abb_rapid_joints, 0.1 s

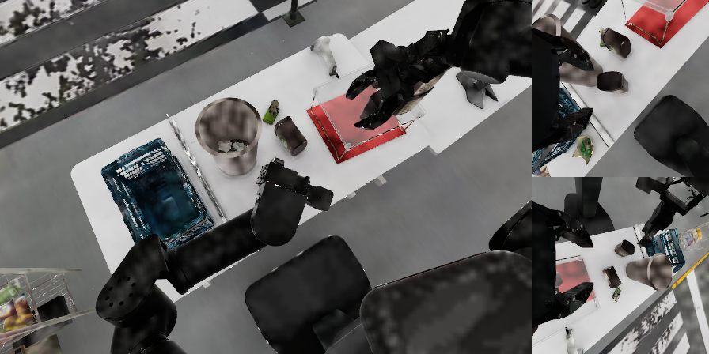R joints 36 -99 -27 -116 -57 33 42, 416 -301 282, 19 49 -85, 91 -42 -4, 81. L joints -68 24 -96 -116 -43 43 -87, 393 -11 182, 27 0 -96, -59 79 -16, 88. Camera 208 104 956, 25 -16 -95, -54 -84 0
T_ROB_R: MoveAbsJ [35.9,-98.8,-27.1,-115.5,-56.7,32.9,42.1], vmax, fine, tool0;
T_ROB_R: g_MoveTo 80.8;
T_ROB_L: MoveAbsJ [-67.6,24.4,-96.2,-116.0,-42.8,43.1,-86.6], vmax, fine, tool0;
T_ROB_L: g_MoveTo 88.3;

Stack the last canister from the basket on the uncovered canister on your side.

T_ROB_R: MoveAbsJ [40.0,-100.1,-27.0,-118.7,-62.1,31.3,32.8], vmax, fine, tool0;
T_ROB_R: g_MoveTo 81.1;
T_ROB_L: MoveAbsJ [-68.5,29.2,-94.8,-119.7,-41.0,40.9,-86.6], vmax, fine, tool0;
T_ROB_L: g_MoveTo 88.9;
